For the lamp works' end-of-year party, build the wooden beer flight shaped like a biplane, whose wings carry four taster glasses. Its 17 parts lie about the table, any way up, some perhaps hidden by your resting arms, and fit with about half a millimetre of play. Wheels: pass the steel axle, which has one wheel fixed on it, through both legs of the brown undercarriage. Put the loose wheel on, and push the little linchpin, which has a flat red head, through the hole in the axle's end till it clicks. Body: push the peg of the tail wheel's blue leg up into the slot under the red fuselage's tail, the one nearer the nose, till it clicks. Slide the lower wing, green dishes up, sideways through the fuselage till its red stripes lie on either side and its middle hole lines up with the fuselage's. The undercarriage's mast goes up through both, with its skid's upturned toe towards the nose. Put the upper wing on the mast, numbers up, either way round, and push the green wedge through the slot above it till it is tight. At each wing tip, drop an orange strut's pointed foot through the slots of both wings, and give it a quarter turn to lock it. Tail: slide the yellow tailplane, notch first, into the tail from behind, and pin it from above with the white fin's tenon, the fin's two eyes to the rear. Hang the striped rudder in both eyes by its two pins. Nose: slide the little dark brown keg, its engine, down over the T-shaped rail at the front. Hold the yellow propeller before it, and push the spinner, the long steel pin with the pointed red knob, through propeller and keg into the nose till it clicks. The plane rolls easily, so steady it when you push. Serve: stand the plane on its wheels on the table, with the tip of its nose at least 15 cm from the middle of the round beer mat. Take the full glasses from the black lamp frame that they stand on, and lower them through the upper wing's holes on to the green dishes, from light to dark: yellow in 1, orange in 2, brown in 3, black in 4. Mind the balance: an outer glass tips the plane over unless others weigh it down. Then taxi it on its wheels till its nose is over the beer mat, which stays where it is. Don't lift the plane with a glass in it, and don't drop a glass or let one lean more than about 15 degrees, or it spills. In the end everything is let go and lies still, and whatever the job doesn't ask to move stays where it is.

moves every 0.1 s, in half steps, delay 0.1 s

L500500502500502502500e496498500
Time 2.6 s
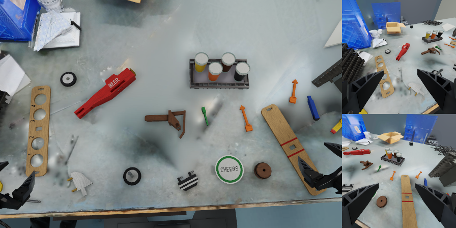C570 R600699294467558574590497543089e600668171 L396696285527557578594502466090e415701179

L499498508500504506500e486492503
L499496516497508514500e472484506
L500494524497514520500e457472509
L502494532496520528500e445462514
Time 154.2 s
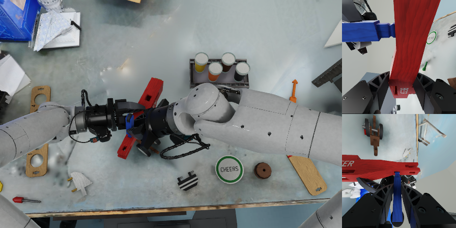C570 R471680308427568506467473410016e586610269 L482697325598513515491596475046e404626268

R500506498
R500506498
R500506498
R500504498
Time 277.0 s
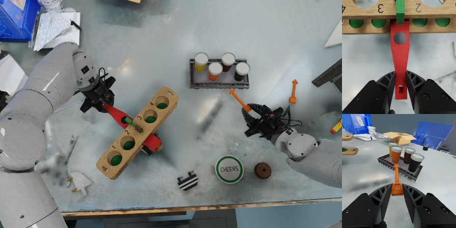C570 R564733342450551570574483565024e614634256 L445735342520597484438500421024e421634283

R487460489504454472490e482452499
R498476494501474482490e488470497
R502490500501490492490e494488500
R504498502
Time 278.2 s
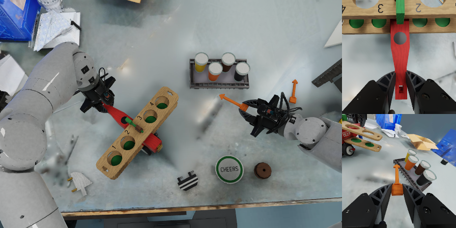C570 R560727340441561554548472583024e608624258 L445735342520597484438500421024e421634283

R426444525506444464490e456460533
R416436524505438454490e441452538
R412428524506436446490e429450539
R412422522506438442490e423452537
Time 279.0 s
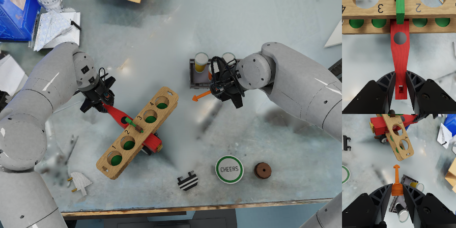C570 R532700347473594520454470584024e585609269 L445735342520597484438500421024e421634283

R460466501505486482490e467490510
R482488499500494494490e486496505
R494498500
R496502500
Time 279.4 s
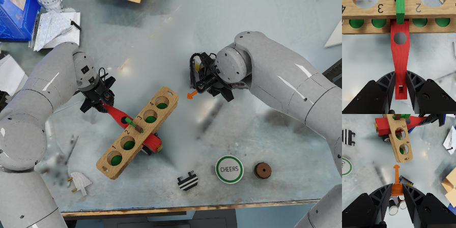C570 R527696347479596520447472580024e579606270 L445735342520597484438500421024e421634283

R496502498
R496502498
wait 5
R496502504502498494490e490500505
R491506513504494476490e461500519
R476508526509486459490e425504535
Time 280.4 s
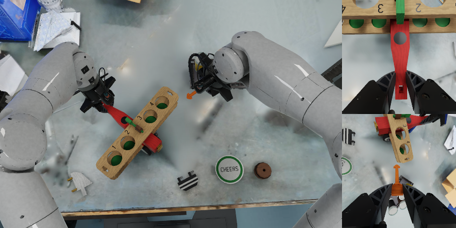C570 R527697348487597521444476579024e573607273 L445735342520597484438500421024e421634283

R448504532514480449490e395512543
R420504529516478447490e379522544
R394504521517478451490e371534539
R387506506517482461490e382538528
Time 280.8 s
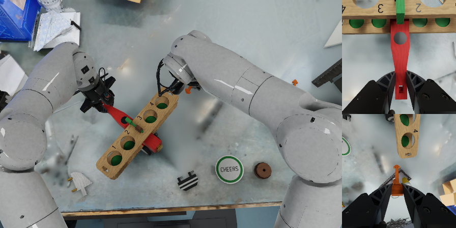C570 R514697354520593532427492568024e554610280 L445735342520597484438500421024e421634283

R396506495514486473490e405536515
R430504493509490487490e441524508
R470502498504496496490e478510502
R496498502
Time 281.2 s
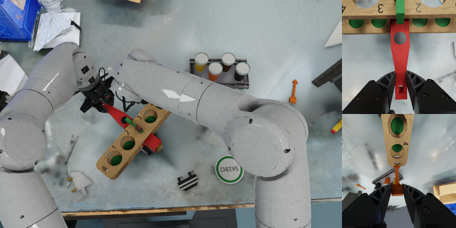C570 R499698353529587539422498562024e540615283 L445735342520597484438500421024e421634283

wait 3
R500502502
R500506502
R500508502
R500508502
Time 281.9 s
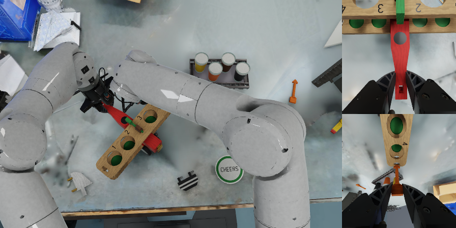C570 R499699353529587539422498562024e539616283 L445735342520597484438500421024e421634283

R502508502
R502508502500500498490
R504508502e486498495
R504508502e488498495
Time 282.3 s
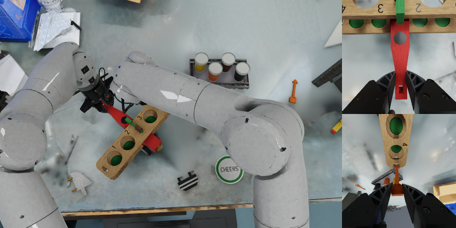C570 R499701353529587539422498562024e539616283 L445735342520597484438500421024e421634283

R506500506
R502500504
hold
hold
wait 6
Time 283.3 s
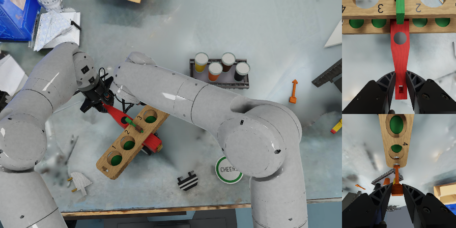C570 R499701354529587540422498562024e538616283 L445735342520597484438500421024e421634283

R502500500498500500490
R502500502
R504502500
R502506500
R502508498
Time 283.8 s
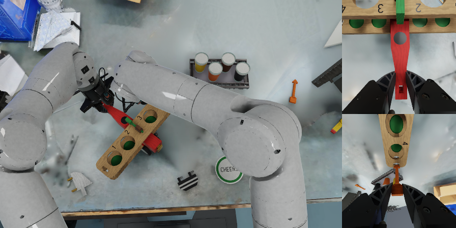C570 R499701354529587539422498562024e538616283 L445735342520597484438500421024e421634283

R502506498
R500506498
R500508500
R502506500
